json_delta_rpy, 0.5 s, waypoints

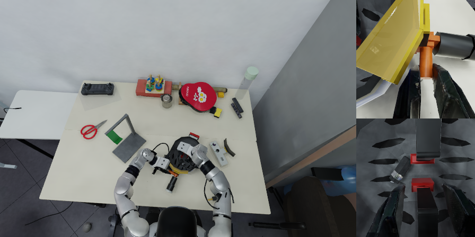R 376 -33 60, 11 29 -95, 93 -37 0, 43. L 289 61 61, -29 -74 -61, -93 37 1, 13. Camera 46 19 1061, 49 2 -87, 7 -100 2

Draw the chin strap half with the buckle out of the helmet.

{"right": {"position": {"x": -0.3, "y": 2.5, "z": -10.9}, "rotation": {"roll": 0.2, "pitch": 0.5, "yaw": 0.0}, "grip": 0.13}, "left": {"position": {"x": 1.3, "y": 0.0, "z": 0.4}, "rotation": {"roll": -0.1, "pitch": -0.3, "yaw": 0.4}, "grip": 0.00}}
